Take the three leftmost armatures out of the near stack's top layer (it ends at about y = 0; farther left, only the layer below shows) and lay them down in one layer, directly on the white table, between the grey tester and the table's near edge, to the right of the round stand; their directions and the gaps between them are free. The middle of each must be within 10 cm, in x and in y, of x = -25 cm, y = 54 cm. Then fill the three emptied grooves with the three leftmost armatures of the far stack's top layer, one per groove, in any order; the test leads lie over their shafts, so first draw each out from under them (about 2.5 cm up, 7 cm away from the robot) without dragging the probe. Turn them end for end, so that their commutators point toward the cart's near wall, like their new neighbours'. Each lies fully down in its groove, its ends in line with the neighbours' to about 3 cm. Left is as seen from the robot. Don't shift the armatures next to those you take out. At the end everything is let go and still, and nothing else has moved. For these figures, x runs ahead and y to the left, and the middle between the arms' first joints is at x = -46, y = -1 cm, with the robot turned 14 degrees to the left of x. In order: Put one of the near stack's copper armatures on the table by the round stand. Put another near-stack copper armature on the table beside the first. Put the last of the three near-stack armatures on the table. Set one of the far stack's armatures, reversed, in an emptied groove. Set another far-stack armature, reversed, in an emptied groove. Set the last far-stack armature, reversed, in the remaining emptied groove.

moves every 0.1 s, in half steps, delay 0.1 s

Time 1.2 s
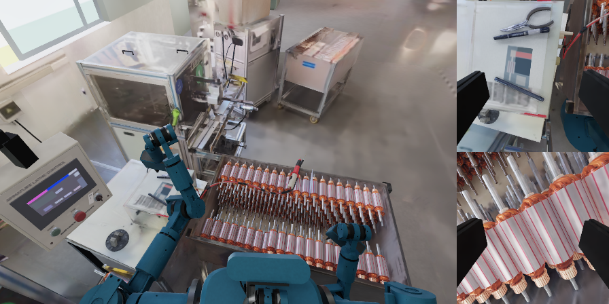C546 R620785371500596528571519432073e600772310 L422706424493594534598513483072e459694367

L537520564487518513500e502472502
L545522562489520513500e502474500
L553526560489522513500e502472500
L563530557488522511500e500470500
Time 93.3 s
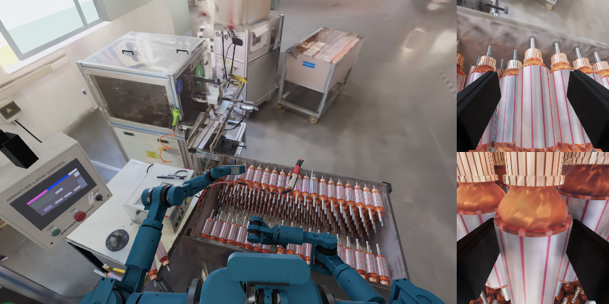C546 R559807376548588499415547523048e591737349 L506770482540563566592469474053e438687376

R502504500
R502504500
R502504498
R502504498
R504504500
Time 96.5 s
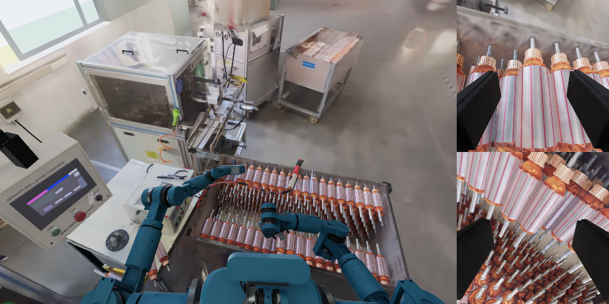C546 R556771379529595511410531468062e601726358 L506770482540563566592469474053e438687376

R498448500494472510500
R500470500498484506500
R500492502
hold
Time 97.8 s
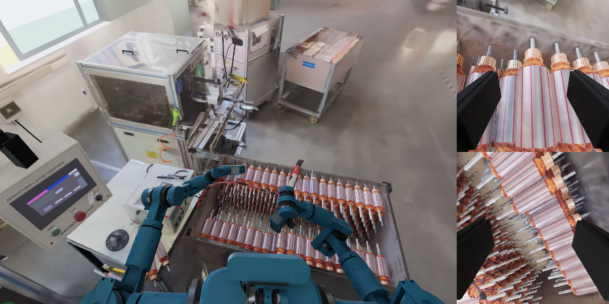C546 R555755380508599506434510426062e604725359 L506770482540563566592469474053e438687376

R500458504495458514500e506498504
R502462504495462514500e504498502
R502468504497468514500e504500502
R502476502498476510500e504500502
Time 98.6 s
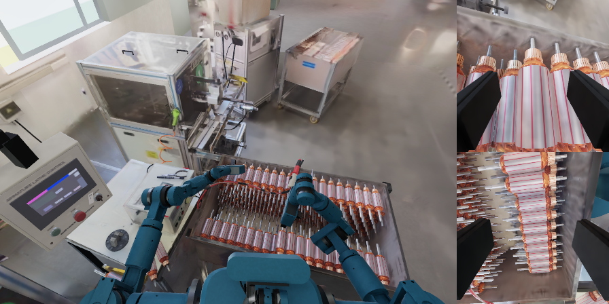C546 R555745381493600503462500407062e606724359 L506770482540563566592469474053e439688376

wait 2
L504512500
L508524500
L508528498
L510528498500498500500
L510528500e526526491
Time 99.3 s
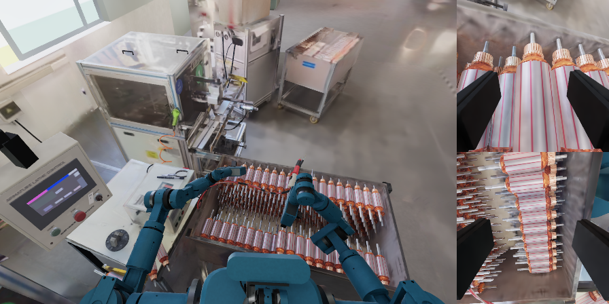C546 R555745381493600503462500407062e606724360 L508774482539563567592469475053e441692375

L508518498
L506516498
L506520498
L506518498
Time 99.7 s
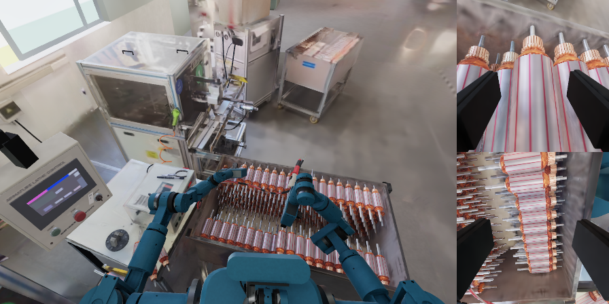C546 R555745381493600503462500407062e606724360 L509778482539563567592470475053e444696374

L504516498
L504512498
L504510498
L502506500
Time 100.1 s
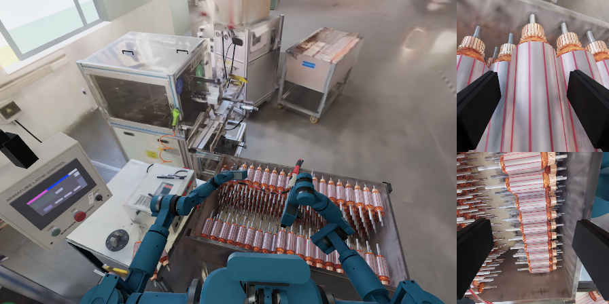C546 R555745381493600503462500407062e606724360 L510781482539563567592470475053e445699373

L502506500
L502504498500500500460
L502502498500500500460
L500500500500500500460
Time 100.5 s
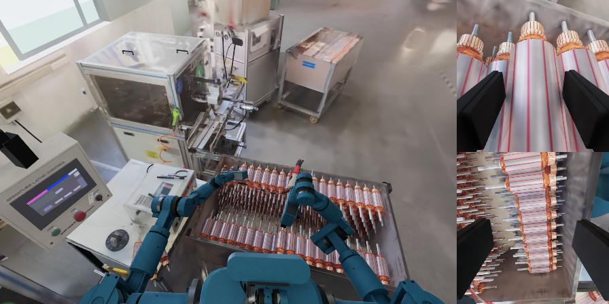C546 R555745381493600503462500407062e606724360 L510781482539563567592469475046e446700372

L500500500500500500460
L500502500500500500460
L498478500509498514490
L496456500517498525490
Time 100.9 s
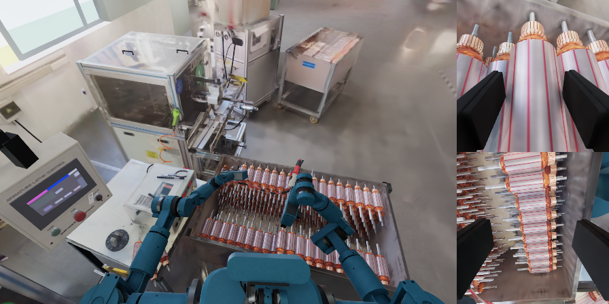C546 R555745381493600503462500407062e606724360 L510781482538563568593471475046e446699372

L494454508527498521490
L491462518535496512490
L489482519526496503490
L489488521518498499490e464548504
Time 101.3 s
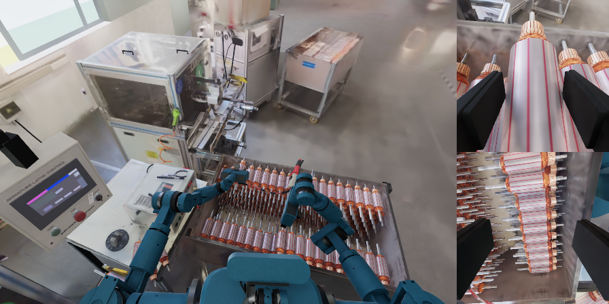C546 R555745381493600503462500407062e606724360 L509774483529551581596490473046e446695373

L485488523516496499490e468550499
L489494515510496498490
L485486525506498500490
L478472541506500502490
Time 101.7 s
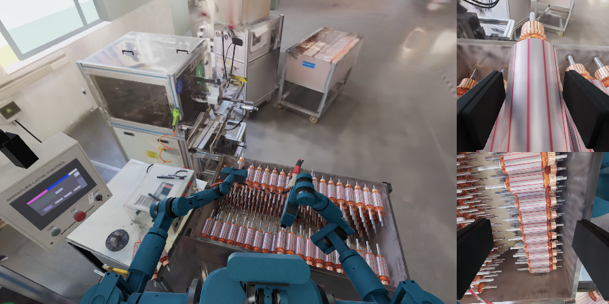C546 R555745381493600503462500407062e606724360 L506772488528545585596492473046e442702373

L472464549508500504490
L472466547506498504490
L476456533504498504490
L481446519
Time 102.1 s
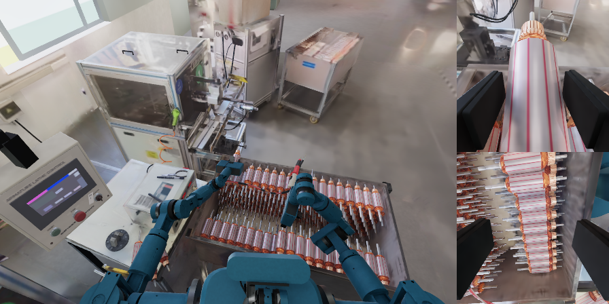C546 R555745381493600503462500407062e606724360 L501766496526542587596495474046e442703372

L482438509502500504490
L484434501
L490428492498506504490
L489424486496512506490
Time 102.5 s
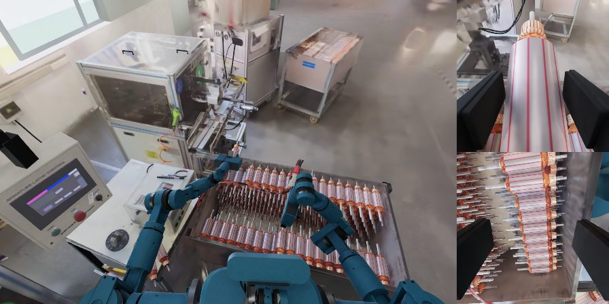C546 R555745381493600503462500407062e606724360 L498754496527544586596498472046e436687376

L493420476492522508490
L496420466486530509490
L496418464486532509490
L494416464488532509490
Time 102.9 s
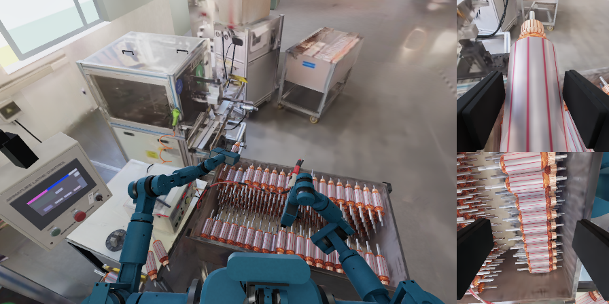C546 R555745381493600503462500407062e606724360 L497739488540554574588501452046e426668376

L496422466488530507490
L497428470490526506490
L495456488496514504490
L496482502
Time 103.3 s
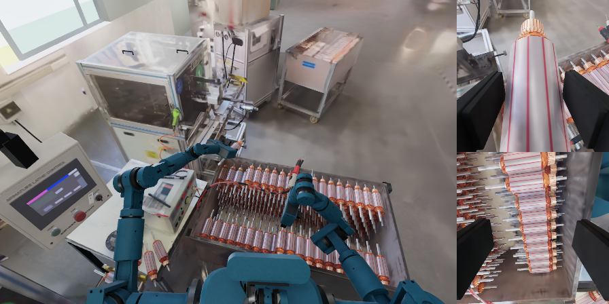C546 R555745381493600503462500407062e606724360 L497726482550561562578501437046e420657375

hold
hold
L500496502
L500496502
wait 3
L519514483498508502490e502504502
L569548429494528508490e510518504
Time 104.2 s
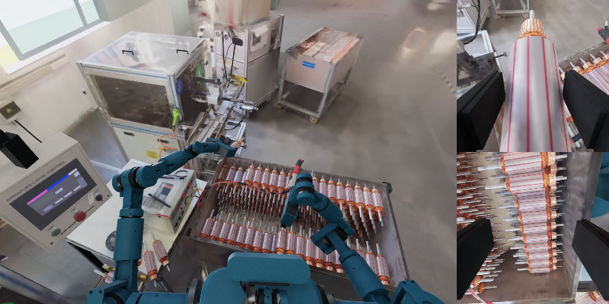C546 R555745381493600503462500407062e606724360 L498727481550561561576501435046e421658375

L628588358489556513490e518534507
L666606292487578513490e526550509
L672600244488592511490e528560509
L657578214490600504490e530564507
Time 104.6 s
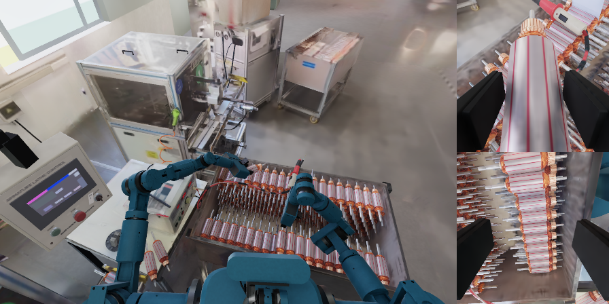C546 R555745381493600503462500407062e606724360 L524744447565570530540502408046e424664376

L625550218494596496490e528564505
L588524246498586492490e524558501
L555506303500566490490e518546499
L529498383500540490490e510528500
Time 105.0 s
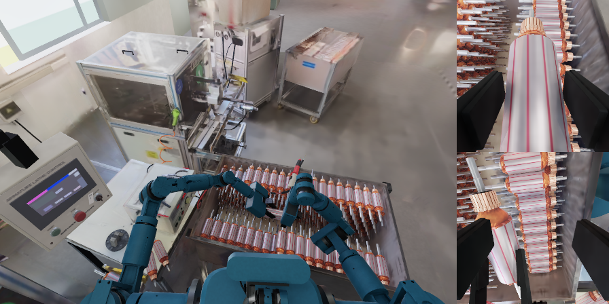C546 R555745381493600503462500407062e606724360 L547754392570569480473499404046e429676377

L510498455500514496490e504510500
L502500492
hold
hold
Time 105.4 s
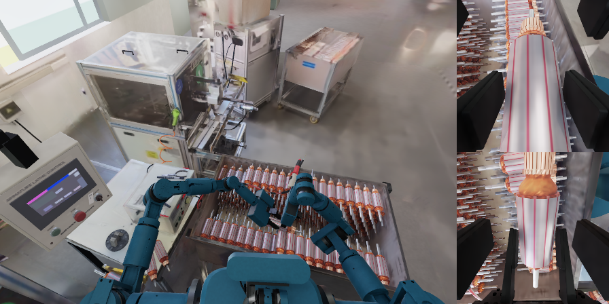C546 R555745381493600503462500407062e606724360 L550753382569567472462500407046e430678376

hold
L498488502
L496474506
L498462510
L498454508
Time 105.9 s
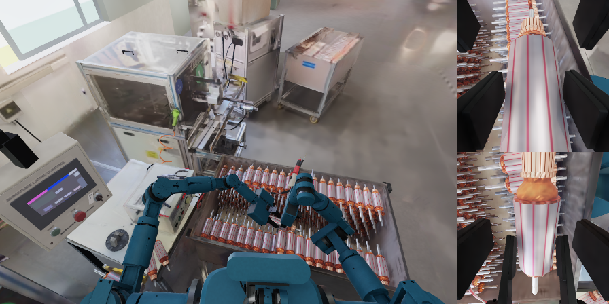C546 R555745381493600503462500407062e606724360 L549750383569567472462500407046e430676376

L498456504
L500462502
L500476500
L500484500
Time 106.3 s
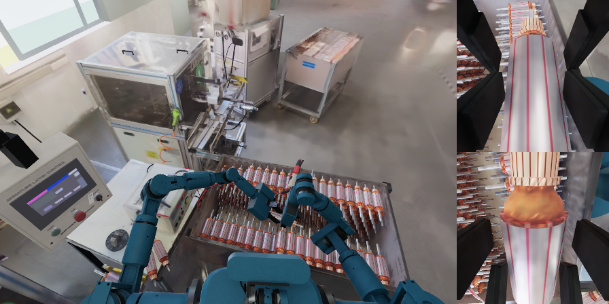C546 R555745381493600503462500407062e606724360 L549742383569567472462500407046e430671376

L500492500
hold
hold
hold
